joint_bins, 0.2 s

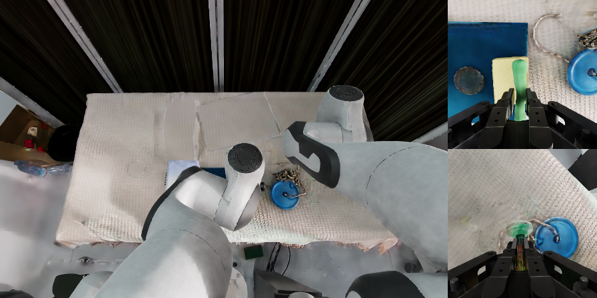R joints 43 10 -44 -136 1 131 85, 447 -279 122, -22 -11 -97, -73 68 9, 6. L joints 76 -12 -119 -145 -27 151 -68, 356 -49 105, 1 -6 -100, 5 -100 6, 16. Camera 185 6 879, 38 2 -93, 6 -100 1

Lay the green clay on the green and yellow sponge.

127 125 129 126 130 133 115 0 131 126 124 130 127 128 128 0
